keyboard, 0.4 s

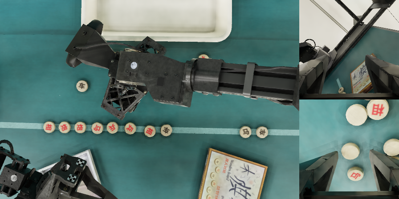R -31 837 81, 1 100 0, 55 0 84, 38. L -68 675 -142, 92 -1 -38, -26 71 -65, 45. Camera 863, -1 100 5, 100 1 0

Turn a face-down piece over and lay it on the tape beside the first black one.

R> f6 s1
